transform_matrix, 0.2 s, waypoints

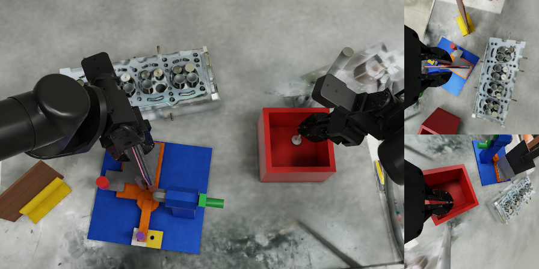R 447 -244 91, 23 42 -88, 88 -47 1, 5. L 415 131 153, 0 0 -100, 31 -95 0, 30. Camera 156 16 993, 32 -3 -95, -9 -100 0
right matrix: 0.413 0.882 0.228 0.447 0.778 -0.471 0.416 -0.244 0.474 0.005 -0.880 0.091; gripper: 0.005
left matrix: 0.952 0.306 0.003 0.415 0.306 -0.952 0.001 0.131 0.003 0.000 -1.000 0.153; gripper: 0.030

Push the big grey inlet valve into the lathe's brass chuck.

right matrix: 0.413 0.882 0.227 0.447 0.778 -0.471 0.415 -0.244 0.474 0.005 -0.881 0.091; gripper: 0.000
left matrix: 0.951 0.310 0.003 0.416 0.310 -0.951 -0.002 0.131 0.002 0.003 -1.000 0.173
